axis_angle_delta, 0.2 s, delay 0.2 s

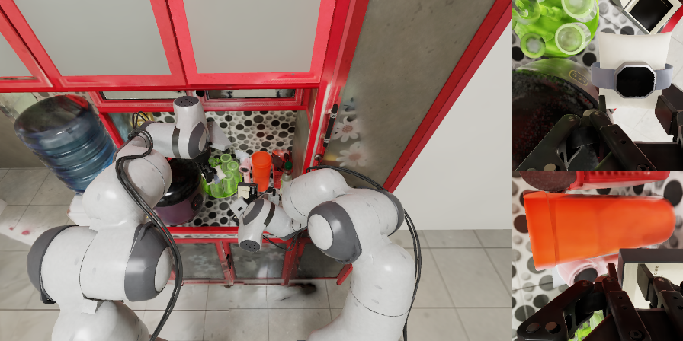R 632 -2 119, 93 -3 -36, -36 5 -93, 26. L 580 175 280, 0 0 -100, -86 -50 0, 53. Camera -43 -24 1075, 63 1 -78, -1 -100 -1

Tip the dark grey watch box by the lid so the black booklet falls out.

right position: 1.5 0.5 -0.2; rotation: 0.53 0.50 0.69 1.1; gripper: 2.6
left position: 0.0 0.2 -0.1; rotation: 0.97 -0.07 -0.23 0.4; gripper: 1.4
